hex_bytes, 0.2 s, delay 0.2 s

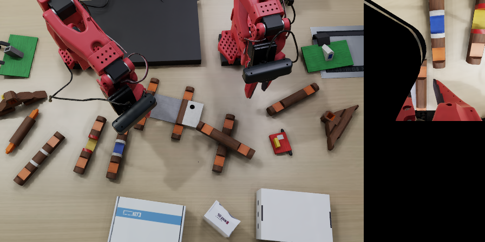R -102 593 249, 0 100 -2, -96 1 26, 35. L 161 589 300, 8 96 -27, 88 6 48, 35. Camera 641, -1 93 36, 100 1 0

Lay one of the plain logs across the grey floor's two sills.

7F7803801800800800B437B883F8107B884D64CB43
